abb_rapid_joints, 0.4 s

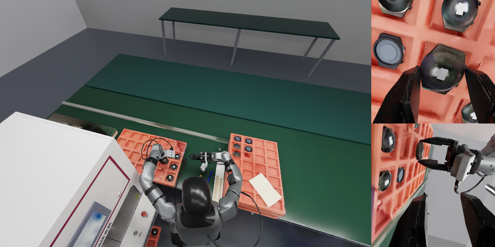R joints -68 -42 40 39 -59 -66 -23, 334 1 179, 14 98 -15, -20 17 96, 33. L joints -110 57 -111 30 -36 9 -70, 352 176 115, 3 -17 -99, -100 7 -4, 44. Camera -128 67 1104, 63 -4 -78, -6 -100 0
T_ROB_R: MoveAbsJ [-67.5,-41.8,39.7,38.9,-59.4,-66.2,-23.3], vmax, fine, tool0;
T_ROB_R: g_MoveTo 33.1;
T_ROB_L: MoveAbsJ [-109.8,57.2,-110.6,30.4,-36.5,9.5,-70.4], vmax, fine, tool0;
T_ROB_L: g_MoveTo 44.1;

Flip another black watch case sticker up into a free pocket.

T_ROB_R: MoveAbsJ [-67.0,-43.7,39.5,38.9,-60.3,-67.4,-25.5], vmax, fine, tool0;
T_ROB_R: g_MoveTo 34.0;
T_ROB_L: MoveAbsJ [-107.9,56.1,-111.2,32.1,-36.9,11.0,-70.0], vmax, fine, tool0;
T_ROB_L: g_MoveTo 32.6;
